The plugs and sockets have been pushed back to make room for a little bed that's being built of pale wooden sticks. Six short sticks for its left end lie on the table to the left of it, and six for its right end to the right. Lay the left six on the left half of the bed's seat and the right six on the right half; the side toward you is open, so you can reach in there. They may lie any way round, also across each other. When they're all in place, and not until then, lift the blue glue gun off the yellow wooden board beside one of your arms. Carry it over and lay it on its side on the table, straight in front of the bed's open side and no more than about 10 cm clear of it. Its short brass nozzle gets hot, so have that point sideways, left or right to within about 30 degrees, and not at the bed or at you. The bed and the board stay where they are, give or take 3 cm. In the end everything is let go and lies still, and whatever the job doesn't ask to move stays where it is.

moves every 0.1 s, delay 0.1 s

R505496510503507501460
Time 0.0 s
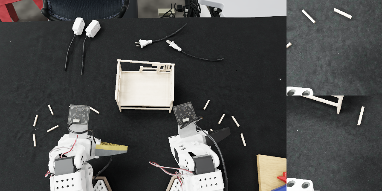C564 R525626287491584553597494525112 L467627284491586551599513496111

R509491521508511502460 L499499501
R511493529507513503460
R510495534506511503460
R507502526504507502460
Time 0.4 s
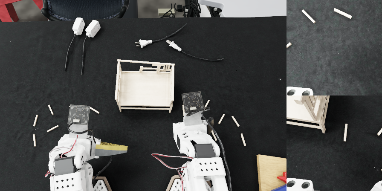C564 R529623299499578562600498505049 L467627284491586551599513496111

R503508517502504502465
R500506507501501501481
R499501503501499500492
R499498502
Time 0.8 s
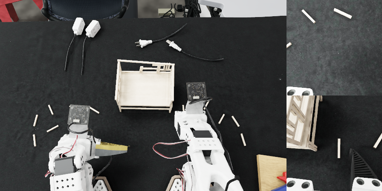C564 R530625302499578563600499502022 L467627284491586551599513496111

R499499501
hold
R499499501
hold
R500506502500499499500 L500499502499496497493
R501513503500499498500 L500499504496492494493
R500516500 L501497508494487491482
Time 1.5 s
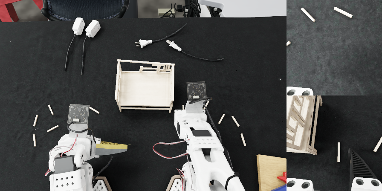C564 R530627304499576565600499502021 L467627285492588548600509500106

R500515498 L501496510492483489486
R501512498 L501495514490479488474
R501509497 L501495517490477488481
R500505498499500500479 L502494521489476489471
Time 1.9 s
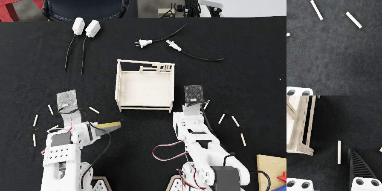C564 R530631304500576565600499502021 L467626289495595532595494532078

R500503498499500500479 L502493523489475490481
R500503497498499499489 L503494522489476492472
R500501498 L503496519488476493482
R499487496497496497500 L502498516489478495477
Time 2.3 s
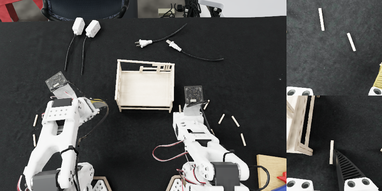C564 R530631304500576565600499502002 L468623298498599515575491566046

R498474495494492495500 L502499513490481497485
R495470494489478487499 L502502509492485498483
R492473491484465481499 L502503507493487499490
R488479492481460482499 L501505505495491499491
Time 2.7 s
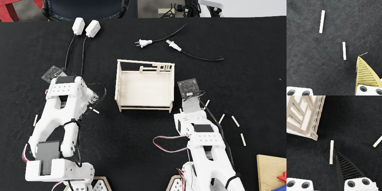C564 R528622298498590543590483540002 L468624303500600502555499584024

R487484494480458485499 L502506503497495500495
R483487495480462489499 L501504501498497500500
R481487496482466492499 L501502501
R484489498488474495499
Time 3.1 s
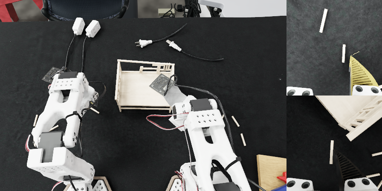C564 R522617296497598518558487580002 L468625303500600499552501586021

R488492498492483497499
R493496498496491498499
R497499500499496499499
hold
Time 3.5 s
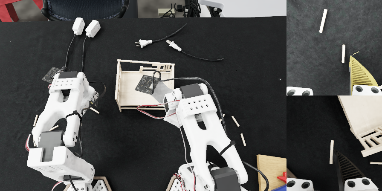C564 R520615296498599511546492588002 L468625303500600499551501586021

hold
hold
hold
hold
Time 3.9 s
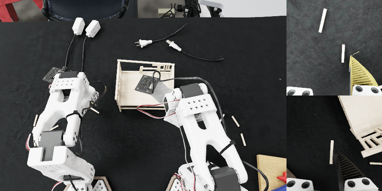C564 R520615296497599511545492589002 L468625303500600499551501586021

hold
hold
R488494505502493500499 L502507500
R477488510504486501499 L503514501500501500500
R476488527506482500499 L502515500
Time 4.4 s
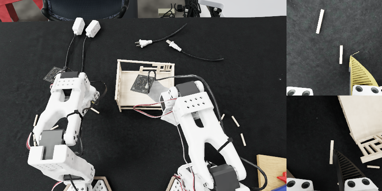C564 R515613298496599513536489593002 L469628304500600500552500586021

R480490542506480499499 L501513498
R491497546505482498499 L500510499
R500502545505485497499 L500508498
R505507533503491498499 L500504499499501500479
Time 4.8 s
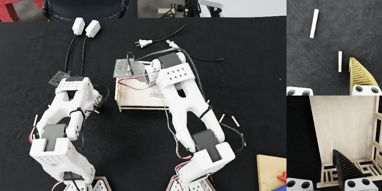C564 R509611315494598519507482598002 L469631305500600501552499585020

R505509521502495498499 L500503498498500500479
R503505510501498499514 L500503496498500500489
R503501504500501500510 L500503497
R500493491499506501507 L500497497
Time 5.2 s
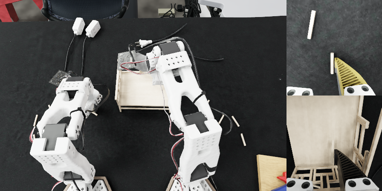C564 R510613321494598520502480598011 L469631305500600502553499585003

R498489479498510502500 L499492496
R495491460496518504500 L501483496500497500498
R492497445494523505500 L502475498503494500498
R509504445493529503500 L507471494505488500498
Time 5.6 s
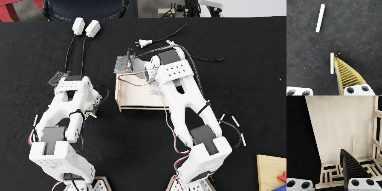C564 R508611305495599513526489596012 L469627302500600498549502587003

R527508451494533502500 L511471489507482499498
R543512467495533500506 L518478487506487499498
R554513481496532499506 L522485486504493498498
R556515488496532499506 L523489490503493498498
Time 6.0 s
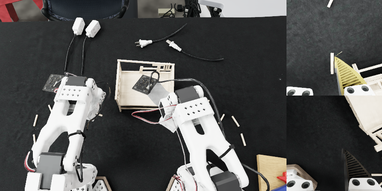C564 R524615291499600505566497575016 L476617299501600507531494595003

R553515490496531500500 L521493493502493498498
R545516492496529500500 L517495495501494498498
R539517493496527501500 L514495498502494498498
R528516494497519501500 L510496499502496498498
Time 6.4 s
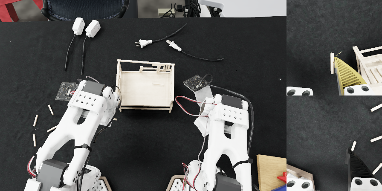C564 R543621288500600501591499542019 L484616296502600506520493598003

R518514496498512501500 L508496500502497498498
R508508498499506501500 L504497500
R503503498499503501500 L502498500
L501498501
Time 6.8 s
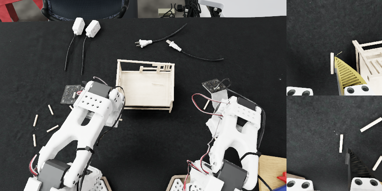C564 R547625287500600499594501534019 L486616296503600507518492598003

L500498501
L500497501
L500498500
L501498501
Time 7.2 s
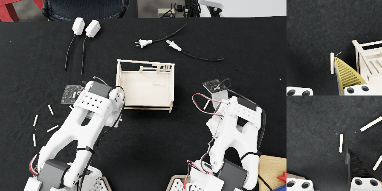C564 R547625287499600499594501533019 L486616296503600508518492598003

hold
hold
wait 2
R500508499 L511496505502496498498
R500516499501499500500 L523494511504493496498
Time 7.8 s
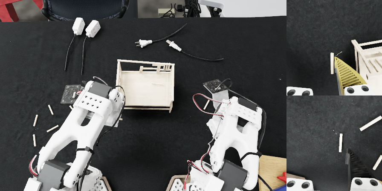C564 R548626288500600501595499533019 L488614297505599511515488598003

R499517497 L522496528503493497498
R499514498 L516497544503492498498
R499510499 L505500547503493498498
R499507499 L496504544503494499498
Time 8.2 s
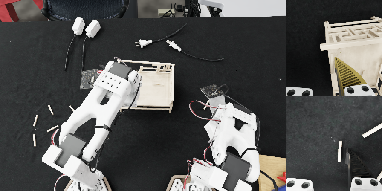C564 R548631287500600501594499533019 L496612312508598517506483598003

R500504499499500500481 L492509531502496500498
R499503498499500501482 L495511519
R497503496498499501491 L496508509500500501514
R497502497 L496504503499499500509
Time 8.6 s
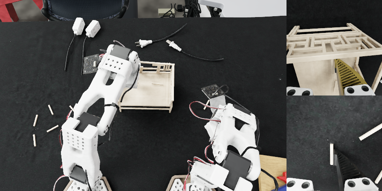C564 R548631288502600503595498532003 L494615320507598518501482598004

R497495497 L499496490499502501507
R495489497498498501500 L501490479498504501500
R488480503500493500498 L503491459497508501500
R482474509503489499498 L505495443496511502500
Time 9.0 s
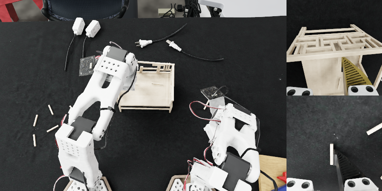C564 R545629286498600497593503536003 L494611312507598517506483598011

R474477513505483498498 L487504446495519505500
R468481514506479498499 L468509455496525508500
R469485513505474499499 L454513476496525509506
R472486512506470499499 L446516495496523509506
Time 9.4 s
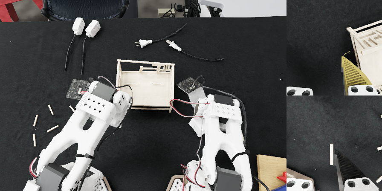C564 R534622290500600501580500560003 L485613294504599511541489591013

R475487510506471499498 L445518508494521507506
R476488510506473500499 L447519516494520504500
R478489509505478500499 L454520519493517502500
R480490508504482500499 L461518520495514500500
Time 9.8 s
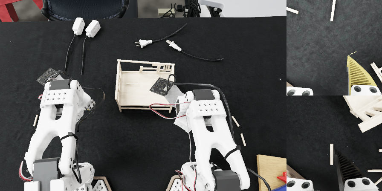C564 R525618294499600507552494585003 L464620299500600501567499575018

R484492506503486500499 L473516515497510500500
R488494504502490500499 L482514509499505500500
R493495503502494500499 L492509504
R497497502501497500499 L496504501
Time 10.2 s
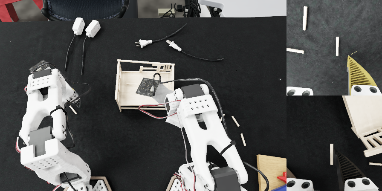C564 R520616296498600510540492591003 L456625303500600499573501568018

R498498501 L498502500
R498498500 L498502499
R498498500 L498503499
R498498501 L498503499
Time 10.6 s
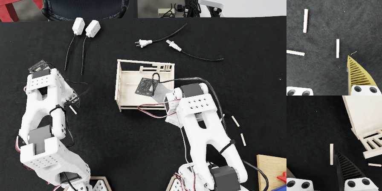C564 R520616296498600509540492591003 L456625303500600499574500568018

L498502499
hold
hold
hold
